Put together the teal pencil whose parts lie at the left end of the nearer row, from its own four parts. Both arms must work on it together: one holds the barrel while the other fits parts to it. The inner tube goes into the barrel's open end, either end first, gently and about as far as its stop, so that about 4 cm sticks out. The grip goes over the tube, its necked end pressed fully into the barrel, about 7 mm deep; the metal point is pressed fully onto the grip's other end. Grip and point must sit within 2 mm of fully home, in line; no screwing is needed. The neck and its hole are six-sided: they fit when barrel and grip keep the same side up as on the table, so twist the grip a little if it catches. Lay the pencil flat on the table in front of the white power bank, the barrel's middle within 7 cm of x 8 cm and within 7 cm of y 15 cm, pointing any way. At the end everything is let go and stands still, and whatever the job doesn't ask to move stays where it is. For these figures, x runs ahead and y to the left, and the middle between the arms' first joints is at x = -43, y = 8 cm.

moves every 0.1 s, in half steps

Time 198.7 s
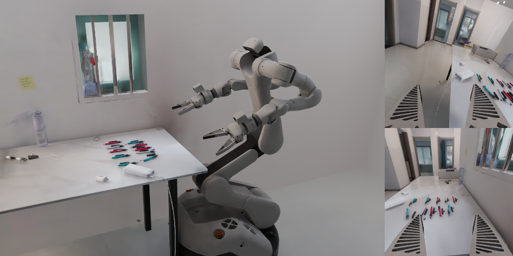C521 R477663756411534469467501595119e637626792 L522668632413537468456472586119e669628701

R489502496508494501460 L470502502504506495500
R478506490516490502460 L441506504508512490500
R472502484520486503460 L419496507508516490500e405648398
R479498488514490503475 L437488503504512495500e430602411
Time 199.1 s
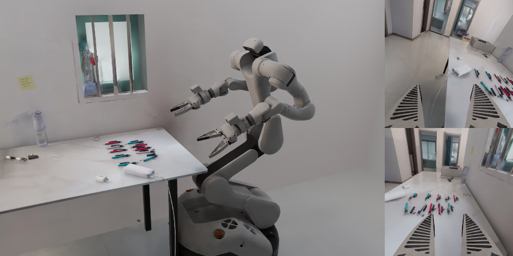C521 R473665755413537467462492592060e631633796 L513671633414545476460470587119e658645691

R479496488514490503483 L438486501500514494500
R475500487518488502500 L431496503504514489500
R469500485520486503500 L416492504506516489500
R479496488512490502500 L444488497504510495500
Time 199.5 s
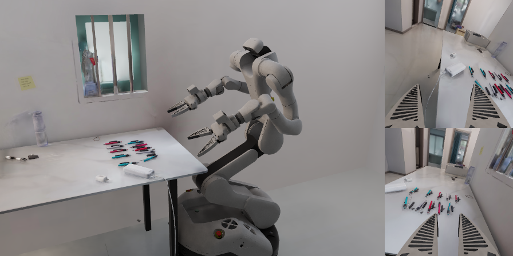C521 R469666753416541465455481587049e622642802 L501671635415550485466468589119e639660673

R480496491514490503500 L446500491503512491500e450506338
R476500489518488502500 L431506492505514485500e422496319
R471500485520486503500 L417506487504516482500e396484316
R478496490514490503500 L435500485503512486500e423474353
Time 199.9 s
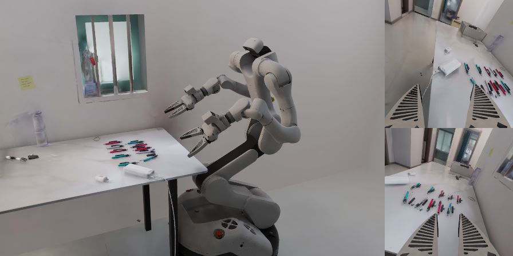C521 R465667751418544463449472581049e611648808 L490673638418557496472466590119e629659648

R476498491516490504500 L436500483501508485477e426460369
R472504490520488503500 L431506497501508485477
R468504489523486502500 L427506502501510485491
R480500491515490501500 L454500492499504491500
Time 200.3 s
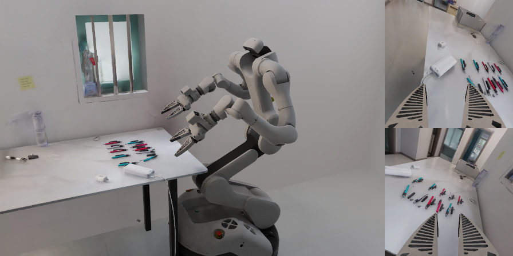C521 R461668749421548463443462572049e598653815 L478675640424565503475466591095e615648624

R477498492514490503500 L457502489496500492500
R474504491518488502500 L446514519500504487500e438404412
R469504491520488503500 L436510511499504485500e418384409
R470502489520486503500 L432500499494500487500
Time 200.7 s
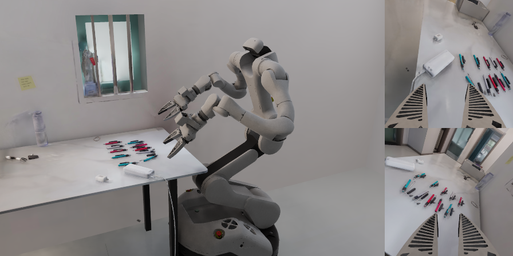C521 R456669747423552462438453563049e584654821 L469681647432573508475467591095e602632610

R468502489522486504500e407488539 L428496506493500489500
R468502489523486502500 L425492507495500490500
R477500494515492501500 L443480494498498495500e427422478
R476500491516490504500 L442480501498496495500e421416484
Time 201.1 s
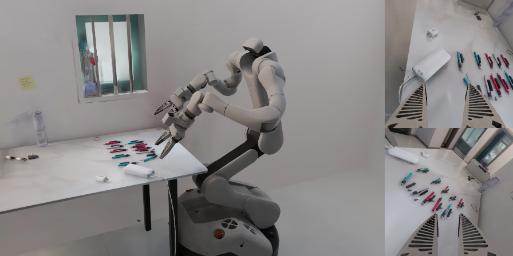C521 R451670745426556463434445551049e568651827 L459685652440580508473471592095e583616604

R473506486521486501500 L441498517498494489500
R470504489523486502500 L429482515497494490500
R463500491524484504500 L430482528498490489500e387400525
R460504488528482504500 L438496542499486485500
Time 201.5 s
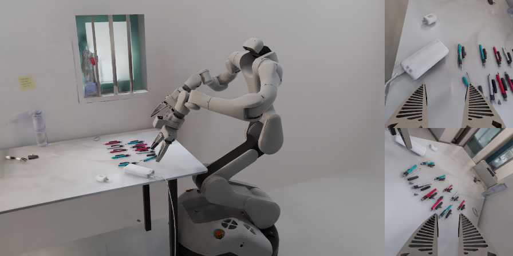C521 R447673742430561464429438534049e554645831 L453692658452588505465476590095e563601607

R469498491520488503500 L441472523498488495500
R460490494521488506500 L451478531498484495500
R460504486527482501500 L474516548498478482500
R445494487532480505500 L465510557499474480500e391410608
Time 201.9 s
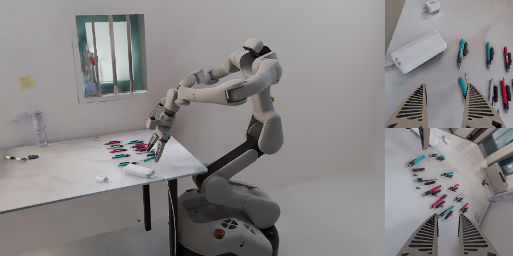C521 R442678739434568468425435514049e538636832 L449697665464593498449482584095e545587619

R440482489529482508500 L456494557498476487500
R447468494518488509500 L466492541496484492500
R450466493516490510500 L483508534497488490500e457478574
R463486491519488507500 L489514532500488489500
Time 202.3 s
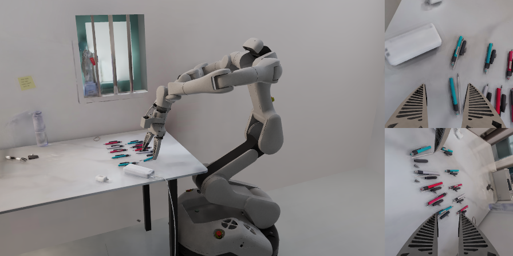C521 R436679737436572472426433496049e526627831 L445698672473596494438487577095e533579635

R459476490516488508500 L486510533499488491500
R465472492509492505500e479498486 L492508523498492493500
R471484492509494503500e485506484 L493500513
R484502490510494501500 L496498505
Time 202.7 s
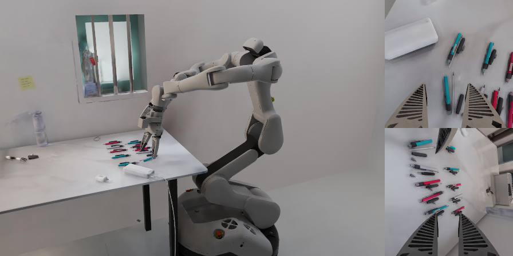C521 R431677736436573475428432486049e521626828 L443700676477597492433490574095e529578644

R483494489508494503500
R481490493508494503500 L503500503
R486496493508494501500 L503500503
R484492492508494503500 L503500503
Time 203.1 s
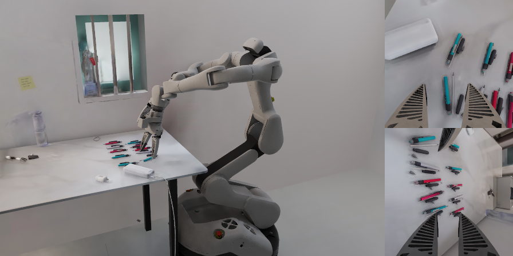C521 R428677735437574477429433479049e518625826 L443699676477597492433490574095e529578644

R484492492508494503500e492510487 L503500503
R489494496504496501500e497512490
R499504496
R504508499
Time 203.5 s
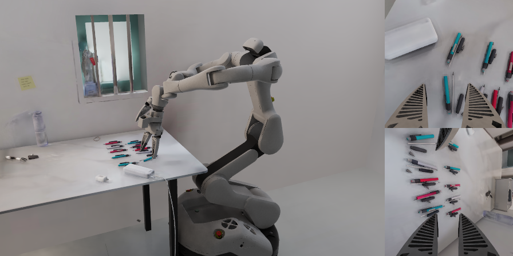C521 R426676735436574477431432476049e517626825 L443699676477597492433490574095e529578644

R503506499
R502506501
R502506501
hold
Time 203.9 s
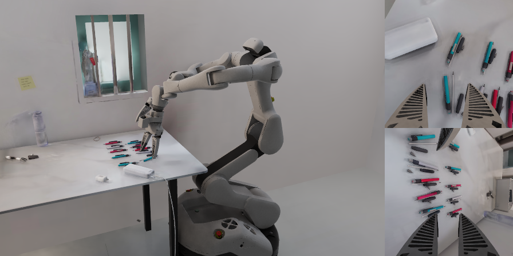C521 R426677735437574477430433476049e517626825 L443699676477597492434490574095e529578644

hold
hold
hold
L500504500500500500460
L499508502500500500460
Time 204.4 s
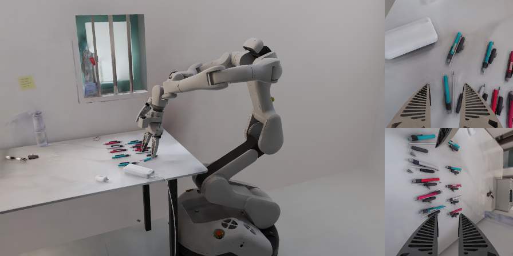C521 R426677735437574477430433475049e517626825 L443700676477597492434491574065e529578645

L499510502500500500460
L497512501500500500468
L496512501500500500476
L497512501502500501495
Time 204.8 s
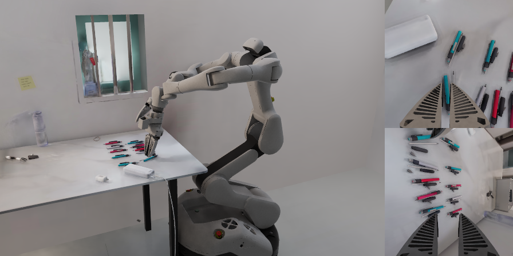C521 R426677735437574477430433476049e517626825 L443701677477597492433491574018e529579645

L497514501e500516494
L498514499
L500516494
L500514489
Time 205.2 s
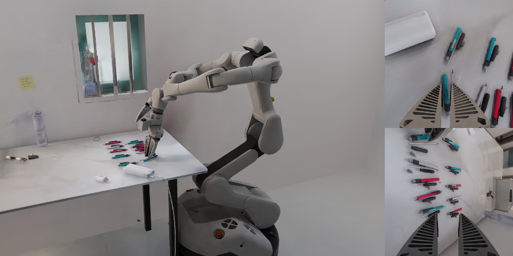C521 R426677735437574477430433476049e517626825 L443704677477597492434490574019e528581645

L498512493
L498512495
L496512494
L497512497
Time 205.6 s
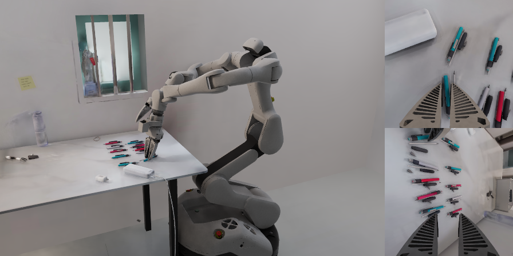C521 R426677735437574477430433476049e517626825 L443705676477597492433490574019e528583645

L498510499e501516496
L498506499e501514496
L501506496
L499504491
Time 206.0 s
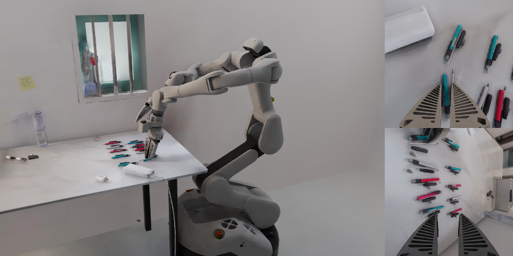C521 R426677735437574477430433476049e517626825 L443706678477597493434490575019e528584645

L499502491
L499502491
L499502491
L499502491
L499502491
L499502491498498499495
L499502491498498499495
L499502496499500502495
L501502503500500500495
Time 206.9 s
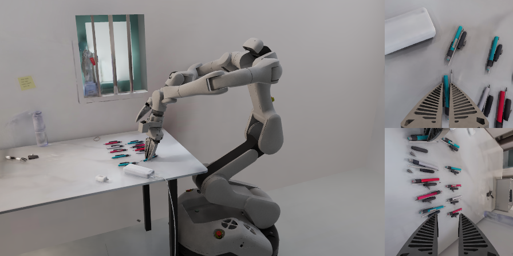C521 R426677735437574477430433476049e517626825 L443706677477597492434490574012e528584645

L499502497500500500495
L501502498500500500495
L502502505500502500495
L501502503500500500495
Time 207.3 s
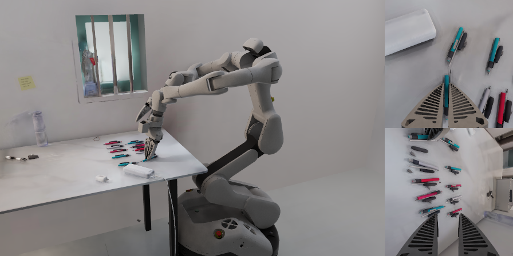C521 R426677735437574477430433476049e517626825 L443706676477597492434490574009e528584645

L501502503500500500508
hold
hold
hold
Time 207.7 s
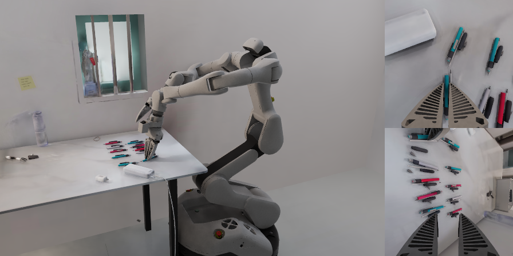C521 R426677735437574477430433476049e517626825 L443706676477597492434490574010e529584644

hold
R504504484508486501500 L506482502502502501490
R508508471515472501500 L510460501505502504491
R505502468516468502500 L522458499513502511492
R503502469518468502500 L534468499520504516492
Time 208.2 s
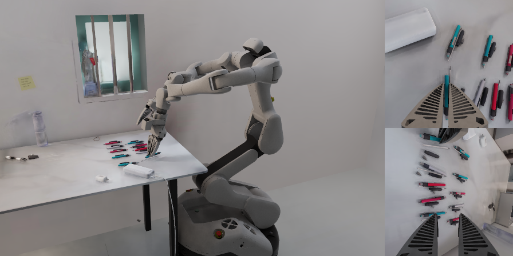C521 R429679729442577473436436457049e516625825 L447702679473596499437483575009e533581635

R501502467518466502500 L549482499525508520492
R503500463518466502500 L558488497528508523492
R503500463518466502500 L563492497529506521492
R503500463516466504500 L565494498529506521492
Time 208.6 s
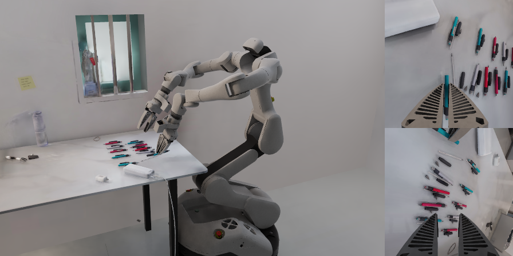C521 R430681722448580470449443435049e513623823 L459700681460589519446460574009e550582615

R502502465516468504500 L564496499531508522492e614536418
R504504465518468502500 L568496501531508520492e619540430
R505502463518466502500 L572502500529508519492
R503500461516466504500 L570500502529508519492
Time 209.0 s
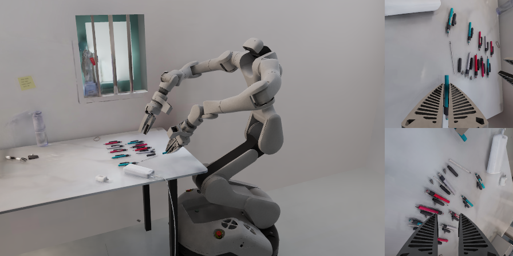C521 R432684716455583468467451419049e509622819 L471698683449576540460438567009e571589602

R503500463516466504500 L570500502529508519492
R502500465518466502500e465480466 L568498501529508519492
R503500463518466502500e461476461 L571500504529508519492
R498492459518466504500 L573500503529508519492
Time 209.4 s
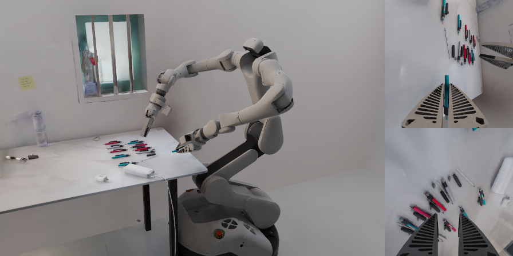C521 R434686709462587469488462408049e503620812 L484697685443557559475420554009e587593598

R502496460518466504500 L572502500529508519492
R502498460518466504500 L568502499527508518492
R501500462518466504500 L547506498519506513492
R501500462518466504500e465466449 L529506497511502506492
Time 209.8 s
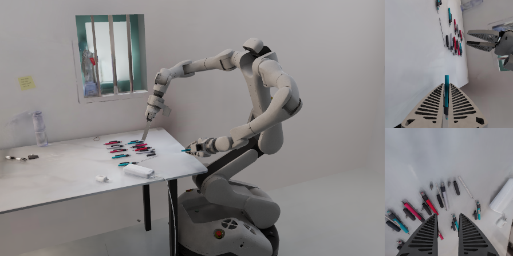C521 R436689702469591472510474404049e497617802 L495697686441540570487410541009e594597598

R502500465518466502500e466460447 L511502498
R496486458516468504500
R501492456516466504500 L498498495
R505500457516466504500 L498496495
